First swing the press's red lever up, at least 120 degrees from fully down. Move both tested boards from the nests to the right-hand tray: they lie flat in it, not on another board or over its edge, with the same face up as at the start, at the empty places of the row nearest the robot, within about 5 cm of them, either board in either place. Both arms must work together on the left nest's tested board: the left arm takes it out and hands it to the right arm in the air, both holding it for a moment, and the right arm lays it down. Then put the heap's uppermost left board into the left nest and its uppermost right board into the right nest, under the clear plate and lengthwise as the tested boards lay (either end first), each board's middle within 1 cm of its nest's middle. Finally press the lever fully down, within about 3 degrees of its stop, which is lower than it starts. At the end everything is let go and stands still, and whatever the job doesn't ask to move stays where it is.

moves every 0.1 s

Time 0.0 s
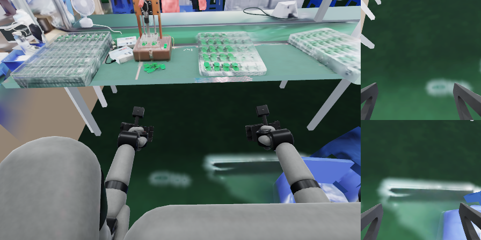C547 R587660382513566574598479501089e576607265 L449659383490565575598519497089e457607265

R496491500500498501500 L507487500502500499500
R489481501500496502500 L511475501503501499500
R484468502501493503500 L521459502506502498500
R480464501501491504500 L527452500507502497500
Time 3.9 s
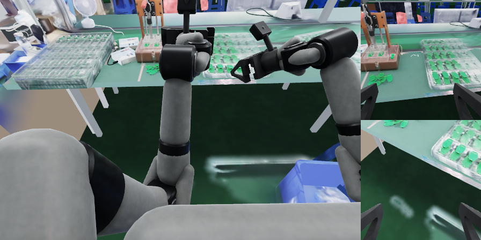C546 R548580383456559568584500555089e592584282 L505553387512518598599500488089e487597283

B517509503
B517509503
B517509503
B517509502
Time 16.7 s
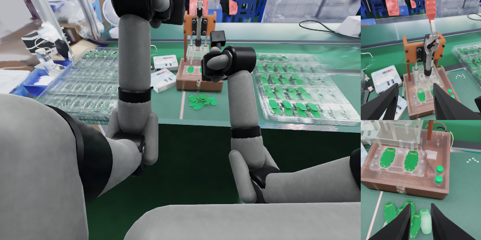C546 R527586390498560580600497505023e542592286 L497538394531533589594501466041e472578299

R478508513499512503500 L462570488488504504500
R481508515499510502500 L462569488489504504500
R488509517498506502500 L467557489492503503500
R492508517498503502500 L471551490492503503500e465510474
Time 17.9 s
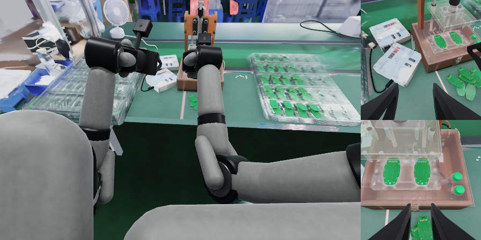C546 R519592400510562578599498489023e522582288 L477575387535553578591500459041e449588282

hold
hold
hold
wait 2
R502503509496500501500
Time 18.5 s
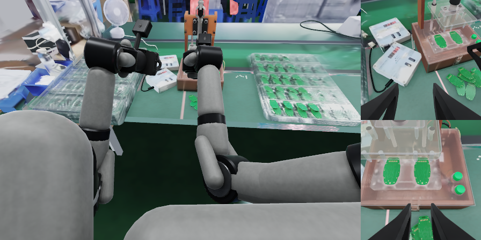C546 R519592400509563577599499489023e522582288 L477575387535553578591500459041e449588282

R504506516494500501500
R503498514497500500500
R499489514499500500500
R501492514498500500500
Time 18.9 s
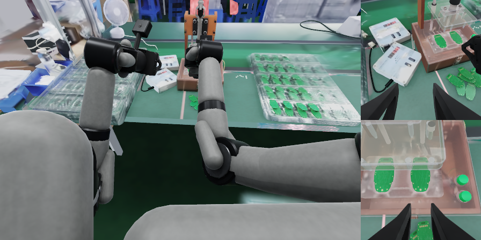C546 R521597406509570571599500488023e522575293 L477575387535553578591500459041e449588282

R503496512498500499500
R501495510499499499500
R500494507
R501495506
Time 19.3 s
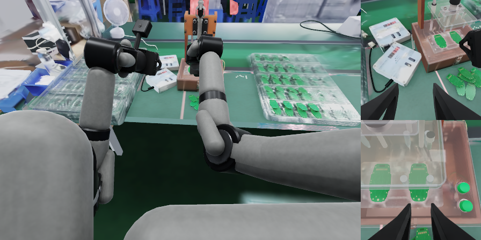C546 R521597408508571569599500488023e523571297 L477575387535553578591500459041e449588282

R501498504
R502500504
R501500504
R502500504
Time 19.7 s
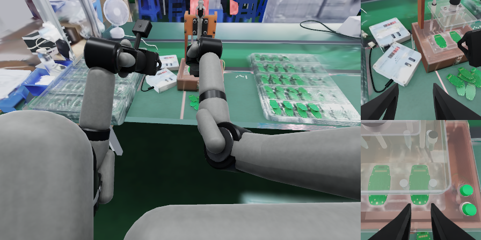C546 R521599409508572569599500488023e523570297 L477575387535553578591500459041e449588282

R502500504
R502499504
R501498504
R502498504
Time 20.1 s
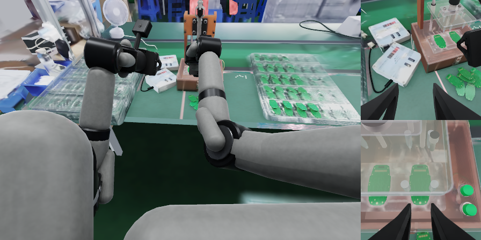C546 R520599409508572569599499489023e523569298 L477575387535553578591500459041e449588282

R502498504
R502498504
R502498504
R502498504
R502498504
R502498504
R502498504
R502498504
R503498504
R503498504
R503498505
R503499507
R503499509
R503499510
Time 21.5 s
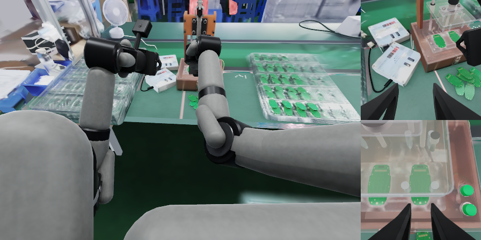C547 R522601415509573568599499488023e524570303 L479578392536553577591500458041e450591287

R504499511
R504499512
R505500513
R505500514 B506500501
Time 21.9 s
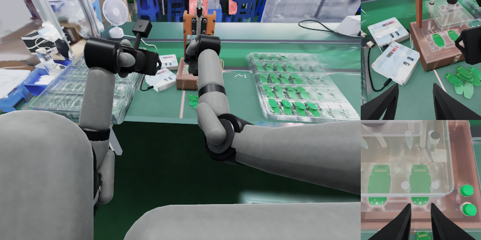C547 R522601416509573568599499488023e524569304 L479578392536553577591500458041e450591287

R505500513 B507499501
R505500512 B508499502
R506499511503501500500 B509499502
R506500510 B510499502
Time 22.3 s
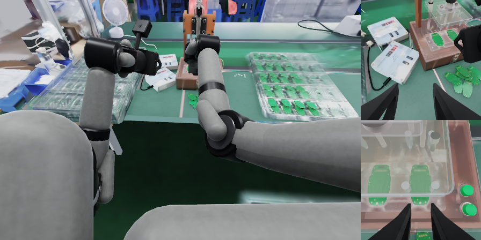C547 R522601417509573568599499488023e524567304 L479578392536553577591500458041e450591287

R506500509503501500500 B511499502
R506500508503501500500 B512499502
R505500507 B513499502
R506500506 B514499502
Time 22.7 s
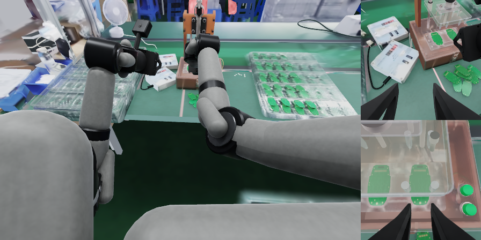C546 R521597417510572568599499487023e523562305 L478574392536553577591500458041e448587288

R505500505 B515499502
R505500504 B515499502
R505500504 B516499501
R504500505 B515499501
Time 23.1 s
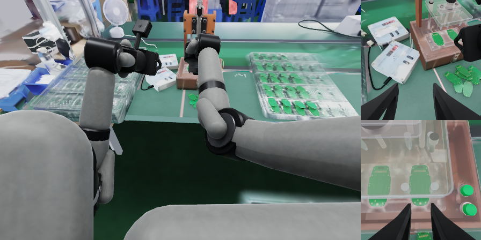C547 R522601417509573568599499487022e524567305 L479578392536553577591500458041e450591288

R500500500500500500500 B500500500
R500500500500500500500 B500500500
hold
hold
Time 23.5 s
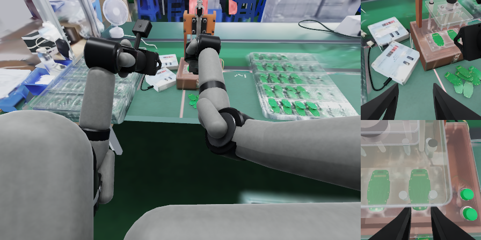C547 R523601418509572569599500486022e524567305 L479578392536553577591500458041e450591288

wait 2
R500497499
R499492499
R500489496501497499500
R501487494501495499500
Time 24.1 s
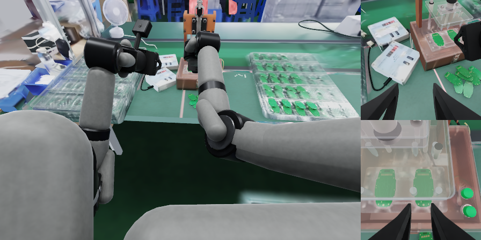C547 R521598417507571570599500490022e524569304 L479578392536553577591500458041e450591288

R503490487504495499500
R505495480506496498500
R503502478506498499500
R504505480505500499500
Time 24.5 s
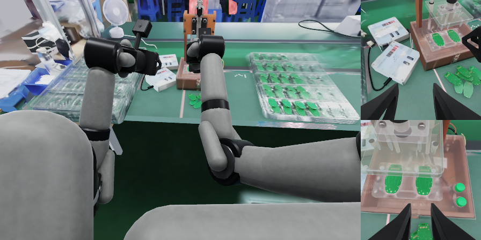C547 R521594410505564576600499494022e526580298 L479578392536553577591500458041e450591288

R503504488
R502502496
R502500500
R502498500
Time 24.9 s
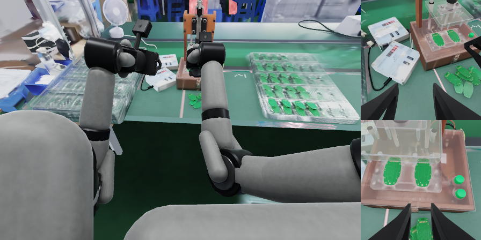C547 R521595408505564577600499494022e526584295 L479578392536553577591500458041e450591288

R502498500
R502498500
hold
hold
R501498500
R501498500
R501498501
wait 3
